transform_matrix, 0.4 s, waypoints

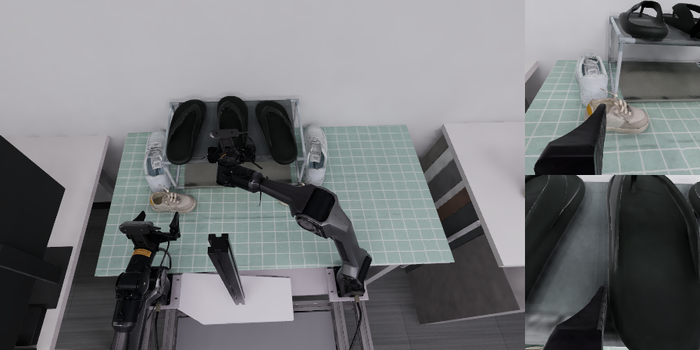R 394 57 207, 76 1 -65, 2 -100 1, 100. L 176 278 176, 95 -11 -29, -9 -99 7, 100. Camera -187 -15 1040, 50 -3 -87, -4 -100 1
right matrix: 0.648 0.016 0.762 0.394 0.018 -1.000 0.006 0.057 0.762 0.009 -0.648 0.207; gripper: 0.100
left matrix: 0.296 -0.090 0.951 0.176 0.045 -0.993 -0.108 0.278 0.954 0.075 -0.290 0.176; gripper: 0.100

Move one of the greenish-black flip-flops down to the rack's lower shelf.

right matrix: 0.639 0.027 0.769 0.403 0.014 -1.000 0.024 0.057 0.769 -0.005 -0.639 0.205; gripper: 0.059
